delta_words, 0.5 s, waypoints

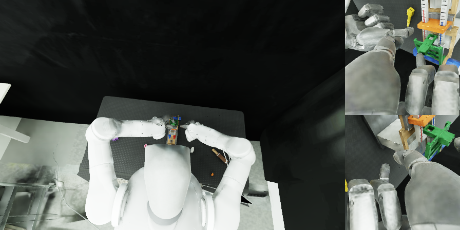R 105 1146 453, -62 77 15, -75 -53 -40, 18, tips -41 -83 194, -37 -105 192, -21 -77 97, -3 -80 91, 17 -87 79. L 35 1071 432, 57 82 -9, -33 33 88, 37, tips -46 78 196, -44 122 196, -20 80 100, 0 82 92, 19 85 84. Camera 1242, 2 90 43, 100 -2 0

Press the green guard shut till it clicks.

R right 0 tipaway 0 open 2t500500500i500500500m500500500 L right 1 down 6 near 6 tipaway 0 open 2t500501500i500499500r500500500l500500500
